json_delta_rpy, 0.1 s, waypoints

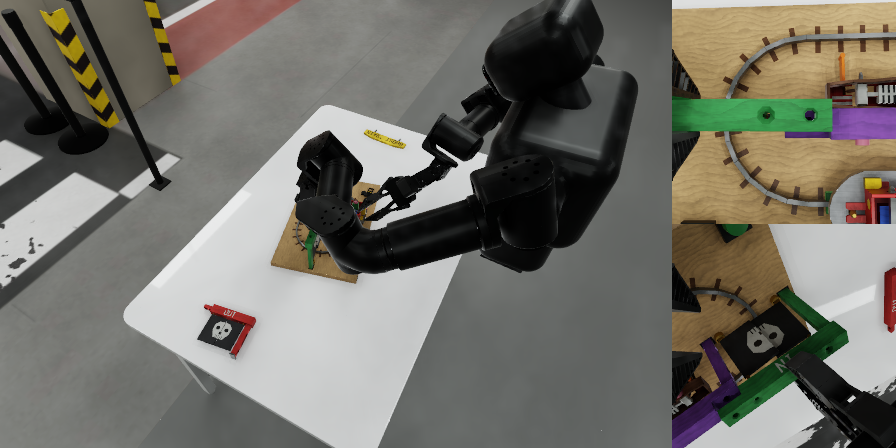R 364 26 169, 61 47 -64, 79 -36 49, 26. L 474 124 145, 6 -6 -100, -97 -26 -4, 20. Camera 49 745 1082, 31 -55 -78, -87 -50 0

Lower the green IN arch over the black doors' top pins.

{"right": {"position": {"x": 0.0, "y": -0.3, "z": 0.1}, "rotation": {"roll": -0.2, "pitch": 0.5, "yaw": 0.6}}, "left": {"position": {"x": -0.3, "y": -0.1, "z": 0.2}, "rotation": {"roll": -0.1, "pitch": 0.4, "yaw": 0.0}, "grip": 0.00}}
